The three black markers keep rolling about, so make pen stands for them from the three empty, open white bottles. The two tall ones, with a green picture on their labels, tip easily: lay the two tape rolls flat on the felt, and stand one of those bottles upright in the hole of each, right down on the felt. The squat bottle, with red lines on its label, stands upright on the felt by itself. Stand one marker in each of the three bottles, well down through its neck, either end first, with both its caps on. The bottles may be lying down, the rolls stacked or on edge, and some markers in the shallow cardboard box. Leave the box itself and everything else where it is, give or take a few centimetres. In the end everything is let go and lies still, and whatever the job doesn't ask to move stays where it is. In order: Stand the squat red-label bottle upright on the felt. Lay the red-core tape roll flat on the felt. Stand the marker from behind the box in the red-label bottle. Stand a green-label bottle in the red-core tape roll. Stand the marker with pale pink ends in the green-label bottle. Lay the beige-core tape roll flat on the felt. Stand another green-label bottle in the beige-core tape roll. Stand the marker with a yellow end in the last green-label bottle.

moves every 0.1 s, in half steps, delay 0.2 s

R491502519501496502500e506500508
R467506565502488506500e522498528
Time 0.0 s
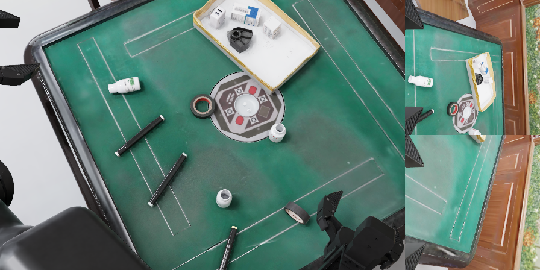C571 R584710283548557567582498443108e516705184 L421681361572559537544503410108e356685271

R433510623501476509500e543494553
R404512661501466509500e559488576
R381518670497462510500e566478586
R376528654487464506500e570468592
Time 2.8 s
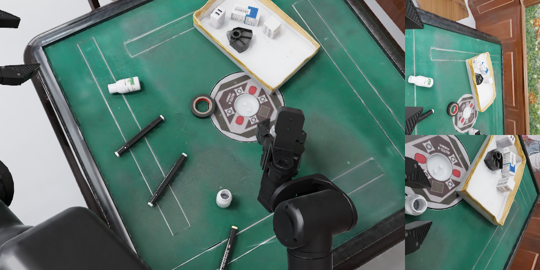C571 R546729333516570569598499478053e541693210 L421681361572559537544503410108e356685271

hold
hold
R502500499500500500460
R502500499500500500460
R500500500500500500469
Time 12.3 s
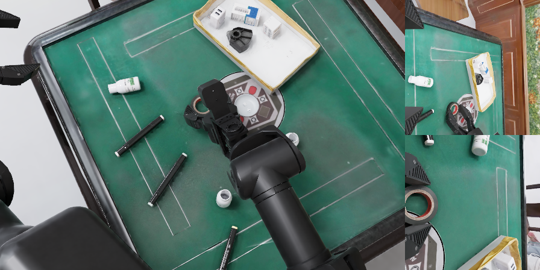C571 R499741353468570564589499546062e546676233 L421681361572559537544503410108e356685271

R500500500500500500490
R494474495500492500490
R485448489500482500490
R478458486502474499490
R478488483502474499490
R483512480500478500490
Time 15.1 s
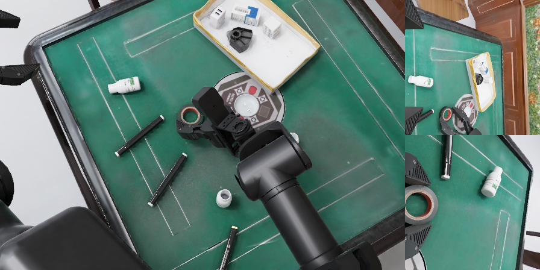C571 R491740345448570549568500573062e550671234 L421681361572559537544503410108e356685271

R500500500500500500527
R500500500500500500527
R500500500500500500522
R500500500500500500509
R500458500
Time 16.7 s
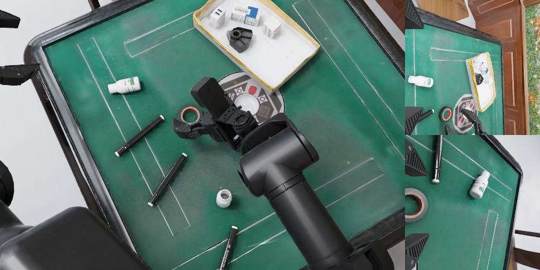C571 R490730344448570548567498575088e552667235 L421681361572559537544503410108e356685271

R447492474510466486500e494496509
R441494466509460481500e494494512
R434496456509452479500e493494515
R433498447511448475500e493494515
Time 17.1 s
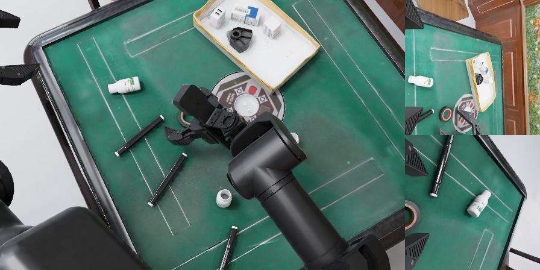C571 R482729340445573542551490585088e552666236 L421681361572559537544503410108e356685271

R439504438512446472500e493492515
R443508430510442469500e493492515
R457512425509440464500e492492516
R467512425511442460500e492492516
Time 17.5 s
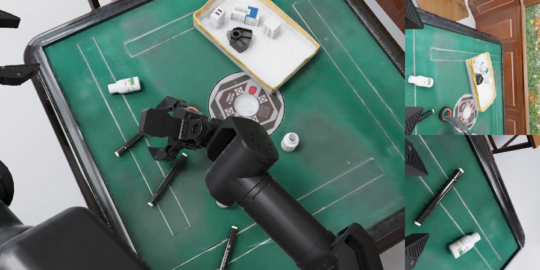C571 R471729329447581527513476596088e551665239 L421681361572559537544503410108e356685271

R481514425512444457500e492490516
R494514429510446456500e492490516
R507512437509450454500e490490517
R515506448511454453500e490492517
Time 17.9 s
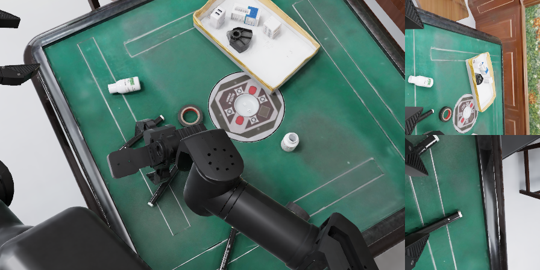C571 R466732314465593515466473590088e549664241 L421681361572559537544503410108e356685271

R522500458512458455500e490492514
R525496465512462457500e492492513
R528492473514468461500e494492512
R526488482513474464500e494492509
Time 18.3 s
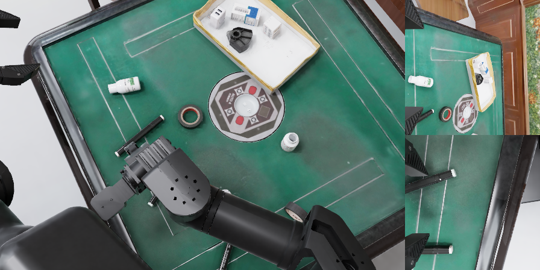C571 R471733304493599515433484572088e547662244 L421681361572559537544503410108e356685271

R524486485511478470500e494494509
R517484490510484476500e496494508
R514488495509488481500e496496505
R505494497505492489500e498498504
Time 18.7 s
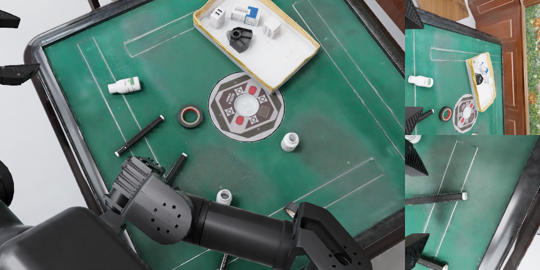C571 R476730301513596525419496559088e546661246 L421681361572559537544503410108e356685271

R503498498e498498501
hold
hold
hold
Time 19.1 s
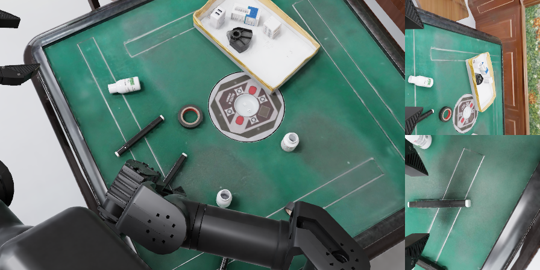C571 R478729300518594528417500555088e546661246 L421681361572559537544503410108e356685271

hold
R500516500500500500460
R500532500500500500460
R500540497498500501460
R499534498498500501477e496496505
R500526500500502500490e496492508
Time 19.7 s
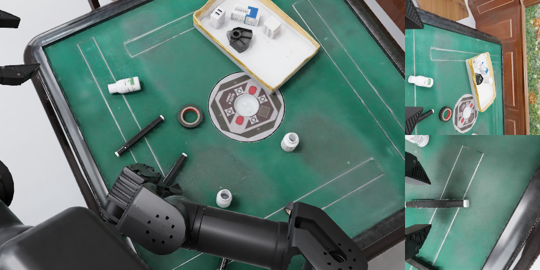C571 R478733300518594528416500555050e545661246 L421681361572559537544503410108e356685271

R504514502
R503512500
R501514502
R500516500
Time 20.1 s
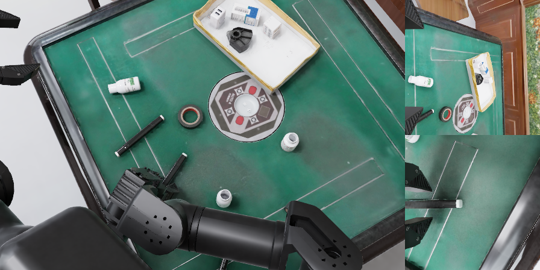C571 R478737300518594528417500555041e545661247 L421681361572559537544503410108e356685271

R499518498
R500516500
R500514500
R498506501
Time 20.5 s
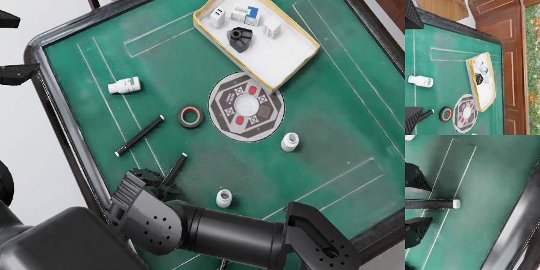C571 R478740300518594528417500555041e544662247 L421681361572559537544503410108e356685271

hold
hold
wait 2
R500502500500500500467
R500500500500500500467
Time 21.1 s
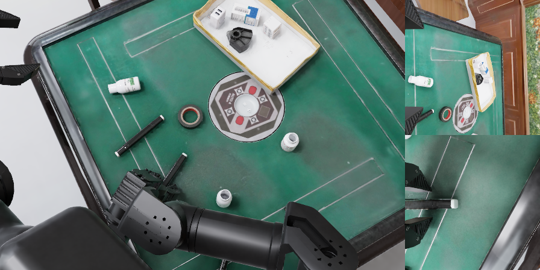C571 R478741300518594528417500555041e544663247 L421681361572559537544503410108e356685271

R500500500500500500475
R500500500500500500492
R500500500500500500493
R500500500500500500493
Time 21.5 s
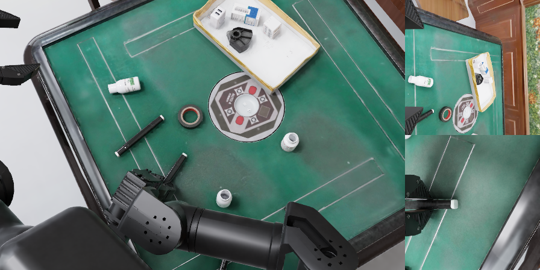C571 R478741300518594528417500555016e544662247 L421681361572559537544503410108e356685271

R500500500500500500493
R500470500
R500440500
R499450506
R502480506
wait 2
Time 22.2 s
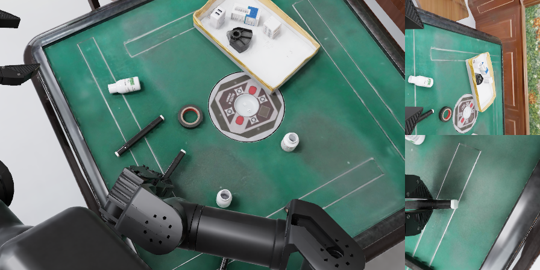C571 R477734301518594528417500555016e545660247 L421681361572559537544503410108e356685271

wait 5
R500498503500502503490e502502499
R497494510497506507490e500506497
R495488521496512512490e500512493
R498482531497520520490e502518489
R499478540494528526490e503522483
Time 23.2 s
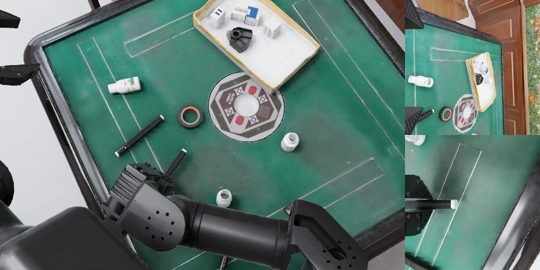C571 R477732302516595526419497559016e545661246 L421681361572559537544503410108e356685271

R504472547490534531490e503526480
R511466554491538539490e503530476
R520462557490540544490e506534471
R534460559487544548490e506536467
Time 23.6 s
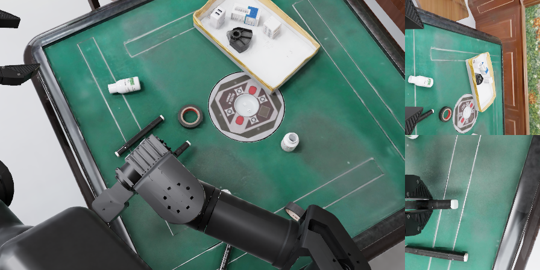C571 R478727310499598518435486575016e546665243 L421681361572559537544503410108e356685271

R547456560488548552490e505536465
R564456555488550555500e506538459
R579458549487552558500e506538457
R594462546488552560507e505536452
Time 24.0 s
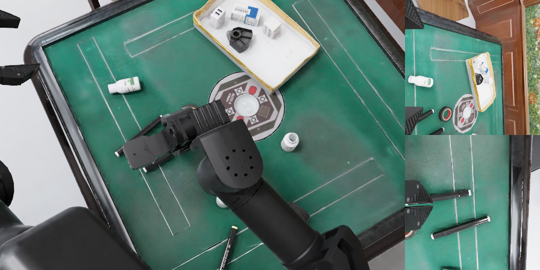C571 R484719320473595514464477590002e547671237 L421681361572559537544503410108e356685271

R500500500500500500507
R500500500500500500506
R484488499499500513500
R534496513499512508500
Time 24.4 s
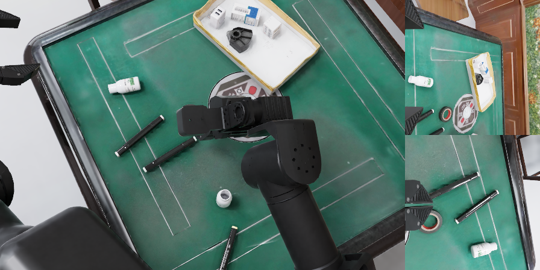C571 R493714325456588516487476596004e548676232 L421681361572559537544503410108e356685271

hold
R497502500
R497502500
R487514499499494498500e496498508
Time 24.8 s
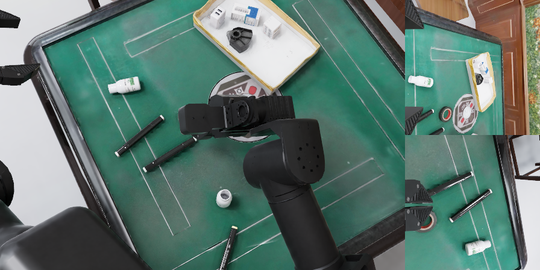C571 R495713326453587517491476597004e547675233 L421681361572559537544503410108e356685271

R462544495499476488500e487490526
R442578484497456478500e477478548
R443596474495446469500e472470557
R465592471495450469500e474470553
R485564479497464478500e481478535
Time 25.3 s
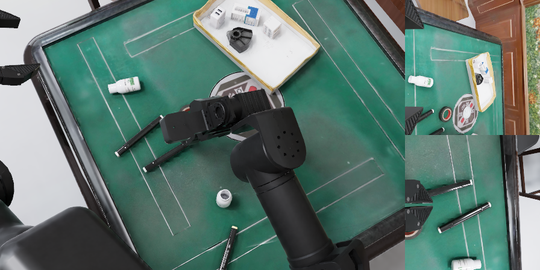C571 R487723324459591507468479592004e545673237 L421681361572559537544503410108e356685271

R501530492497486490500e492490516
R506508501
R504502502
hold
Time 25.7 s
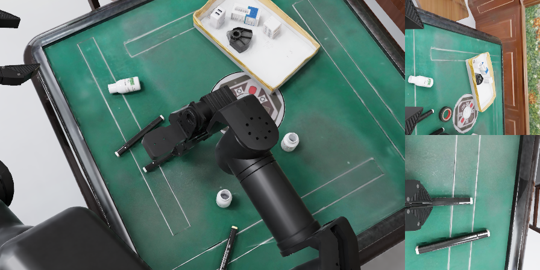C571 R483734320469595498448485584004e542670244 L421681361572559537544503410108e356685271

hold
hold
R500500500500500500535
R500500500500500500535
R500500500500500500527
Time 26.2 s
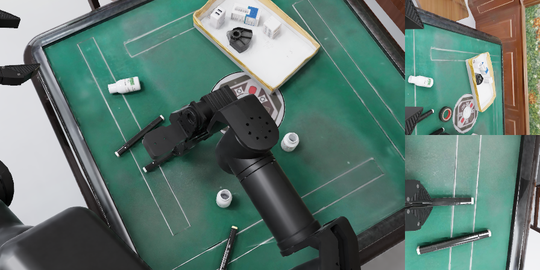C571 R483734320470595498448486584012e542670244 L421681361572559537544503410108e356685271

R500500500500500500511
hold
hold
hold
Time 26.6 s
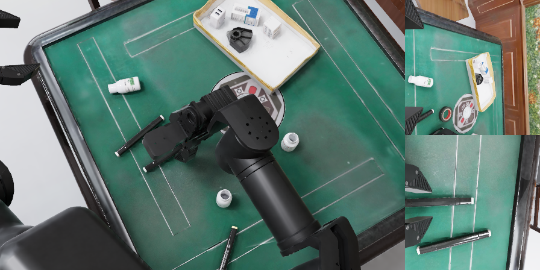C571 R483734320470595498448486584039e542670244 L421681361572559537544503410108e356685271

hold
R500512500
R500522500500498500500
R500526500
R499516498e503486508
R499512498e507482507
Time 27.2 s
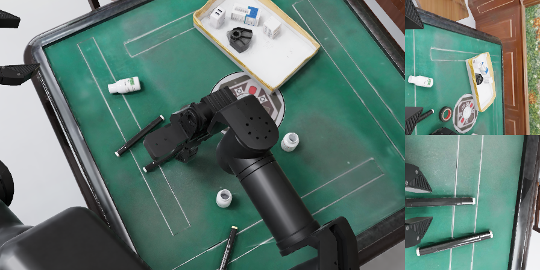C571 R484736321470595498447485584040e541670244 L421681361572559537544503410108e356685271

R506512498
R503516498
R502516499
R500516497
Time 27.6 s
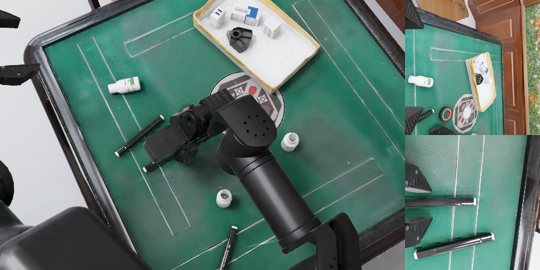C571 R483739321470595498447485584040e542668245 L421681361572559537544503410108e356685271

R499510498
R499506498
hold
Re502492503
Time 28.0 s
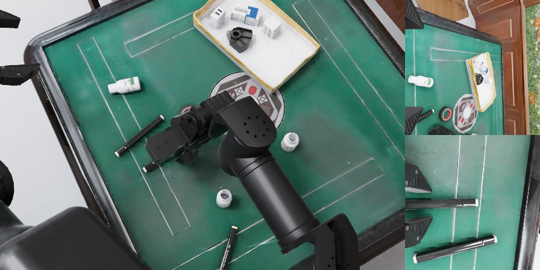C571 R484741321470595498447485584040e541669245 L421681361572559537544503410108e356685271

Re502492503
hold
hold
hold
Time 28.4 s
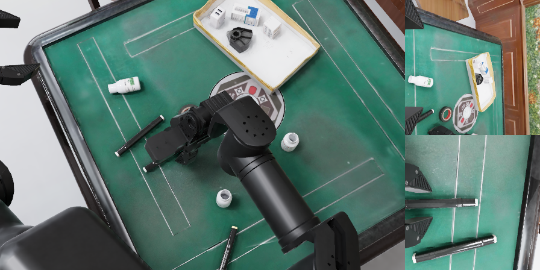C571 R483741321470595498447485584040e542668245 L421681361572559537544503410108e356685271

R502500499500498500468
R500500500500498500468
R500500500500500500475
R497500500500500500492
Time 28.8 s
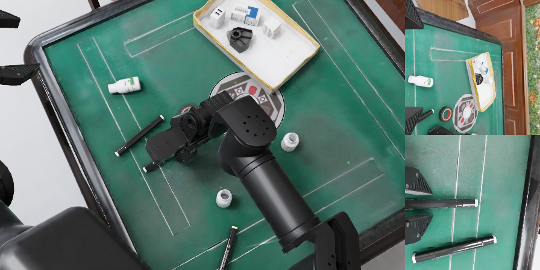C571 R484741321470595497447485583024e542668245 L421681361572559537544503410108e356685271

R497500500500500500493
R499500498500500500493
R500500500500500500493
R500470500
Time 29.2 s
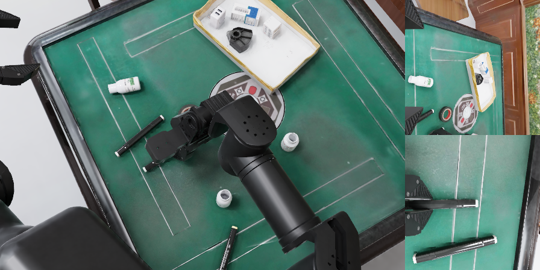C571 R484741321470595497447486583016e542667245 L421681361572559537544503410108e356685271

R500440500
R499418506
R500416507
R502448506
R502478506e508480504
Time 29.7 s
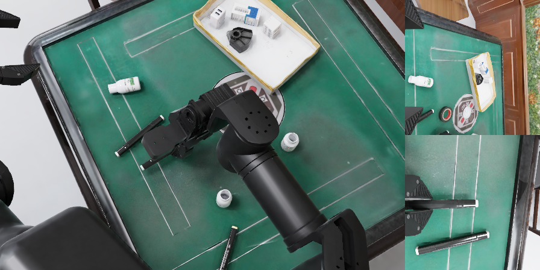C571 R483729320470595496447487584016e544664245 L421681361572559537544503410108e356685271

R501494502e505486504
R504496502
R501496502
R500496503
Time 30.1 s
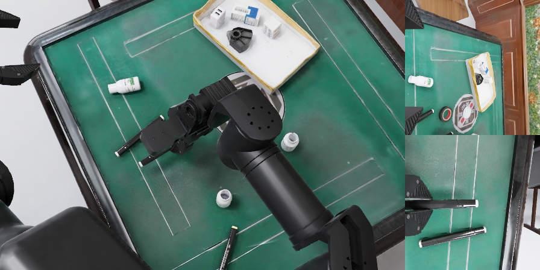C571 R483727320470595497447486583016e545662246 L421681361572559537544503410108e356685271

R500496503
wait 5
R501500502e500500500
R505502507504500499490e502504496
R508504511510498497490e505510489
R514508517517498496490e507518483
R519508521519500496490e510522476
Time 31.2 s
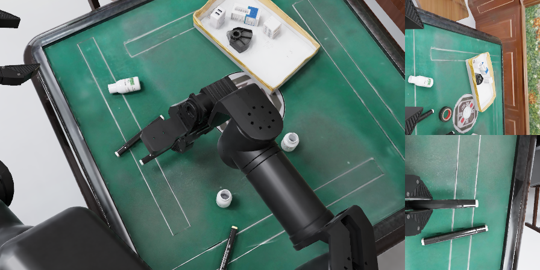C571 R485726322471596501446483583016e546662245 L421681361572559537544503410108e356685271

R525508524524500495490e511526470
R530506528528498495490e513530466
R535504529531498492490e514532461
R544500530535500490490e513534456
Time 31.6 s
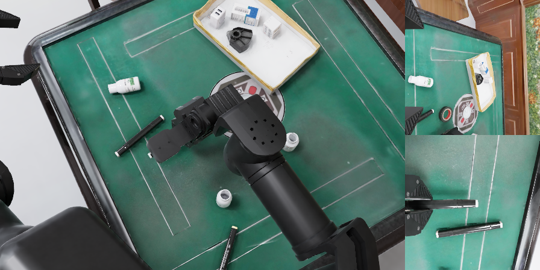C571 R489727327475596515445473579016e548666241 L421681361572559537544503410108e356685271

R547496528535500487490e513536452
R555494525536500485490e510536449
R561488523537500483490e510536444
R567484519538500481490e509536440
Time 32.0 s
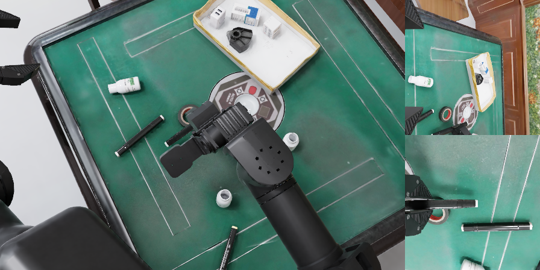C571 R500726335484589542440458568016e550673231 L421681361572559537544503410108e356685271

R572480512537500476490e508534438
R575476506535500473490e507530437
R578472499532500470490e505526435
R577470492531500468490e504524433
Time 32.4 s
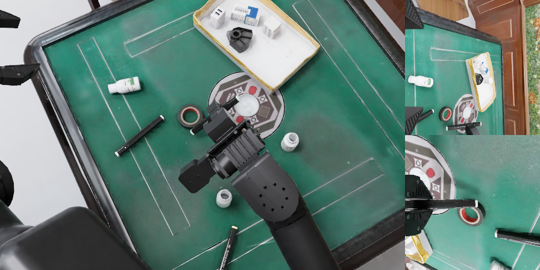C571 R513722339497578563433452557016e552679221 L421681361572559537544503410108e356685271

R577470485530500466490e505520431
R577470477526498464490e503516432
R574468472521498463490e501514436
R568466469518500463490e499510440
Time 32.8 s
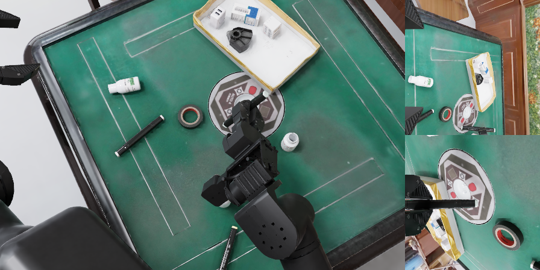C571 R531713338516557580420460544016e553683206 L421681361572559537544503410108e356685271

R561468469516500464490e500506441
R555472466512498465490e500502444
R549472465510498466490e500500448
R543472467510498469490e499500454
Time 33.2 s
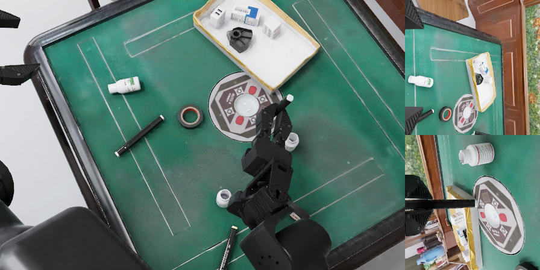C571 R544706332528541587411477540016e553685195 L421681361572559537544503410108e356685271

R535478470505498472490e498498460
R530482474503500476490e500498468
R523484481503500480490e499498474
R516490484502500486490e499498481
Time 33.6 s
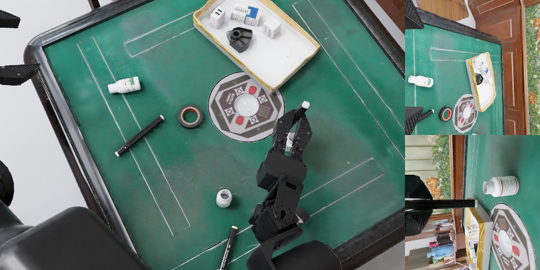C571 R552700328534531589408493538016e553684188 L421681361572559537544503410108e356685271

R509496489500500493490e499498488
R503500493e501500494
hold
hold
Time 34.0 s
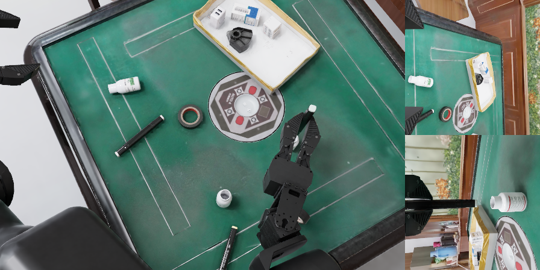C571 R554698325537527589408500538016e553684185 L421681361572559537544503410108e356685271

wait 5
R501520502
R501538502
R497546500
R494540499
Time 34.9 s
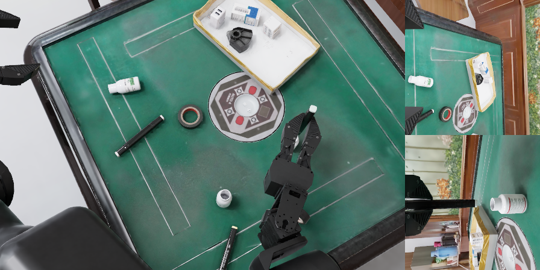C571 R555699325537526589408500538016e553684184 L421681361572559537544503410108e356685271

R496532501
R496532501
R496536501
R493546497
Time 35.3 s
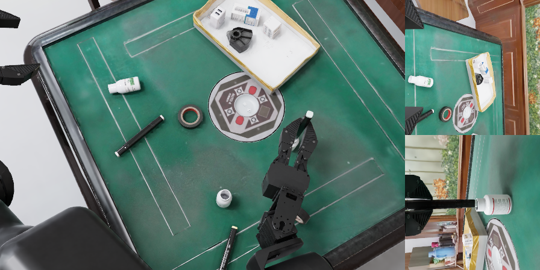C571 R555706325537526589408500538016e551686183 L421681361572559537544503410108e356685271

R491554494
R491542494
R497516500
R498516501
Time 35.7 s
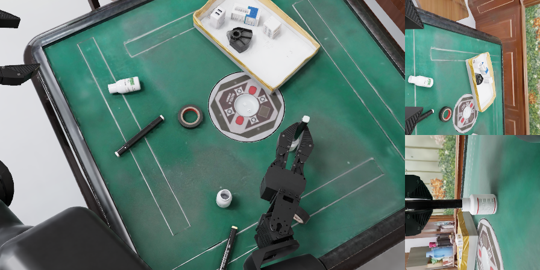C571 R555712325537527589408500538016e549688183 L421681361572559537544503410108e356685271

R497522500
R496520501
R496518501
R496520501
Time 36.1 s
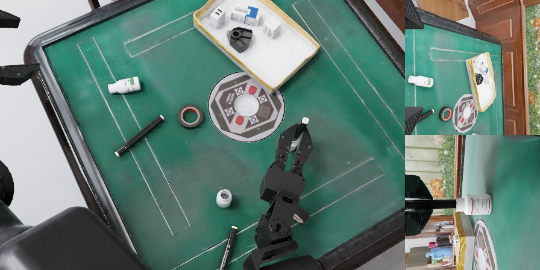C571 R555715325537527589408500538016e548688182 L421681361572559537544503410108e356685271

R496520498
R495518496
R497504500
R497502500
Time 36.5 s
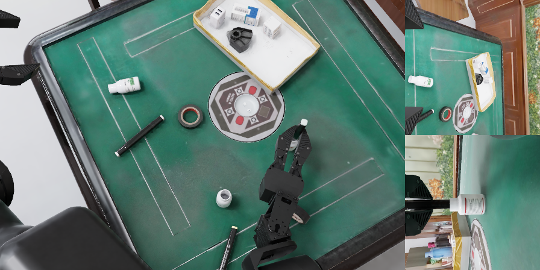C571 R555717325537527589408500538016e548689182 L421681361572559537544503410108e356685271

R497502500
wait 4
R500500500500500500531
R500500500500500500531
R500500500500500500526
R500500500500500500511
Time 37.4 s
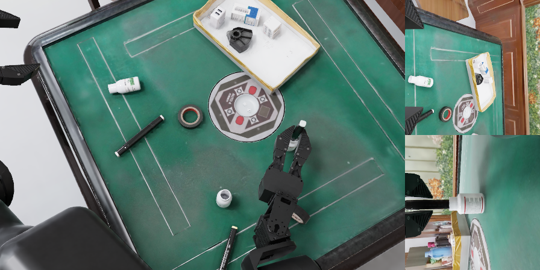C571 R555718325537527589407500538027e548689182 L421681361572559537544503410108e356685271

R489474478
R480448455
R477432447
R479430446
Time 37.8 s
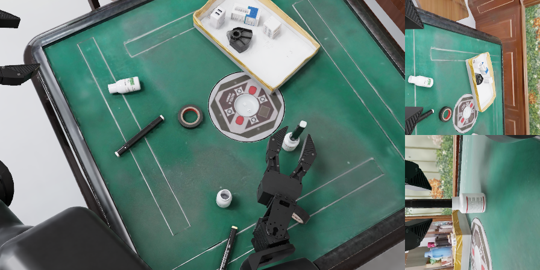C571 R552713321537527589408500538046e549687179 L421681361572559537544503410108e356685271

R487458468
R497484490
hold
hold
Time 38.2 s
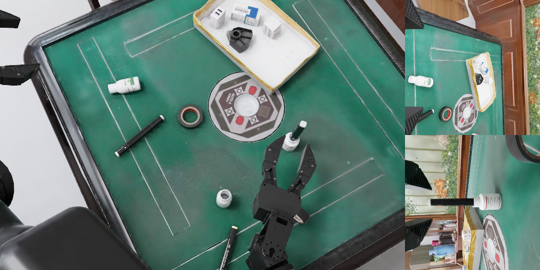C571 R549705314536527589407500538046e552683173 L421681361572559537544503410108e356685271

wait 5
L502506503e501502502
L514522512498502501500e504506509
L529544524497506500500e510512517
L547568528496510501500e515516524
L560590529492512503500e518518529
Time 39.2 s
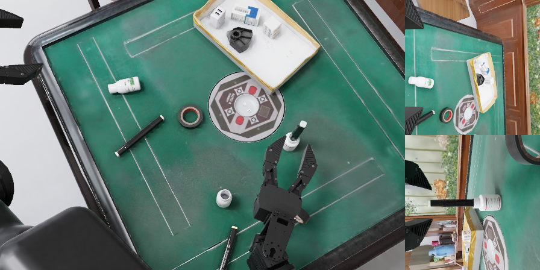C571 R550705314537527589408500538046e552682173 L422684363572560536543503410108e357685272

L574606521491516504500e521520534
L581616511492518506500e523520533
L582620498493518510500e522520528
L578616486494520512500e521516527
